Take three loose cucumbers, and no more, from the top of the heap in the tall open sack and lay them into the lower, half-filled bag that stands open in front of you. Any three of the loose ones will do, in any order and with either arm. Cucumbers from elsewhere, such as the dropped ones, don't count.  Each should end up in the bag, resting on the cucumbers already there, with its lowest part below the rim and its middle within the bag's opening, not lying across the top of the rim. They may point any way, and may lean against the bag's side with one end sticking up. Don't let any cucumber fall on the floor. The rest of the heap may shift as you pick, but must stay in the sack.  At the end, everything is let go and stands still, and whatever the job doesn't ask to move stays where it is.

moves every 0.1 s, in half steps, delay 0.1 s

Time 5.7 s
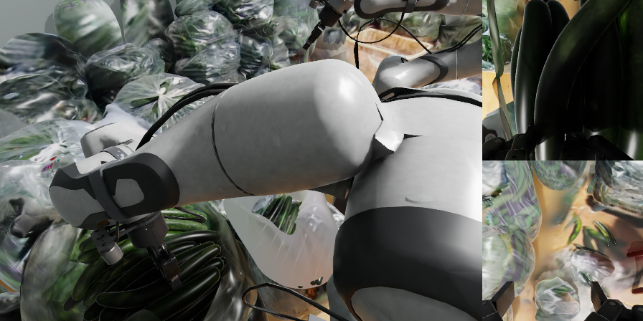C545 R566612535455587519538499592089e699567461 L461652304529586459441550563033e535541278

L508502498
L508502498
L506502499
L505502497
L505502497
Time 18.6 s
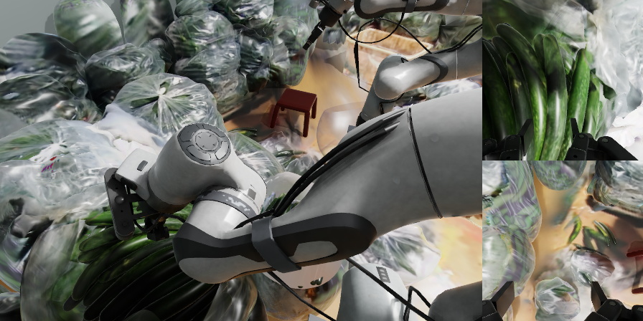C545 R566612535455587519538499592089e699567461 L439634333450584522465458584047e574542274

L475526504
L485520501
L487518497
L488518495
L491518496
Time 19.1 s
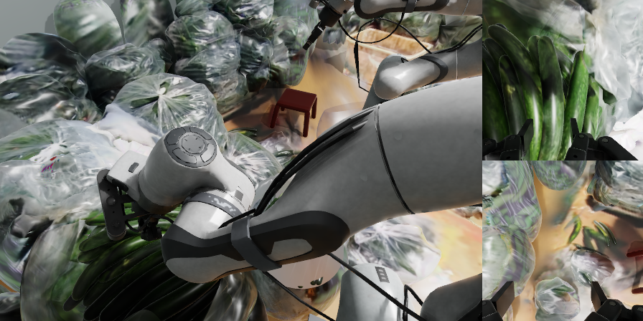C545 R566612535455587519538499592089e699567461 L437636334450584522466458584047e568541276

L494516496
L497510499
L500504500
hold
L503496501
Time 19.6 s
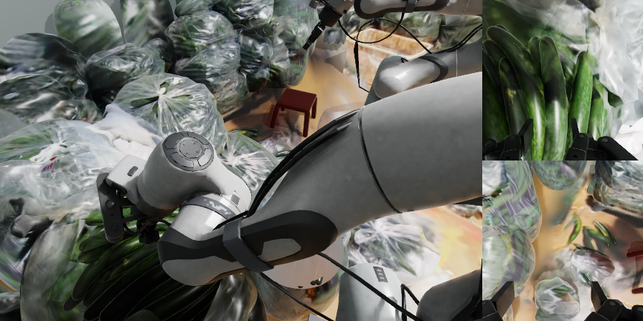C545 R566612535455587519538499592089e699567461 L436638333450584521467459585047e566540276

L503496501
L502496499
L502496499
L502496499
L502496499
L502496499
hold
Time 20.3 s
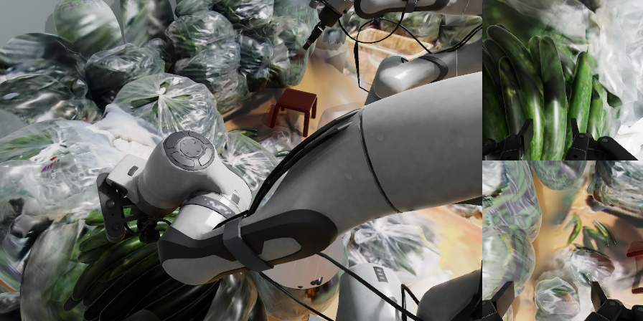C545 R566612535455587519538499592089e699567461 L436638334450584521466459584047e566540276

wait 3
L502502499
L502502499
L502502499
L496512502
L491522505
L483538511498500501500
L473552514
